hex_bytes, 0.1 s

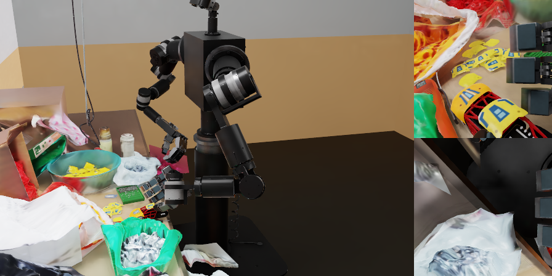R -208 860 2107, -55 82 -17, -29 0 96, 74, tips -111 -55 137, -131 -139 139, -105 -158 137, -81 -176 130. L -212 855 1570, -77 54 -35, -46 -9 88, 30, tips -108 66 131, -109 112 127, -75 118 127, -53 138 120. Base. Head 0 68. Camera 911, 0 34 94, 100 0 0

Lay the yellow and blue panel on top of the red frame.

8008008008008008005B6800800800800800800800800800800800800800800800800800800ADD80080080080F7F28177F580F804800800800800800800800800
